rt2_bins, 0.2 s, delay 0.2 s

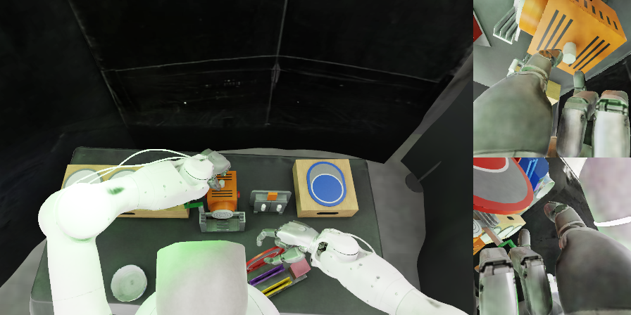R 284 -138 208, -28 67 -69, -92 -39 -1, 37, tips -50 -71 199, -47 -118 199, -26 -78 97, -6 -80 91, 13 -87 80. L 519 7 190, 0 -1 -100, 97 -23 0, 29, tips -45 78 195, -45 115 195, -25 78 97, -4 81 92, 15 85 82. Camera 48 -43 1220, 48 0 -88, 4 -100 2

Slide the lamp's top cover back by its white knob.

0 128 128 128 128 128 128 148 128 128 128 128 128 128 128 128 128 128 128 128 128 128 128 128 128 128 128 128 128 171 128 128 128 128 128 128 128 128 128 128 128 128 128 128 128
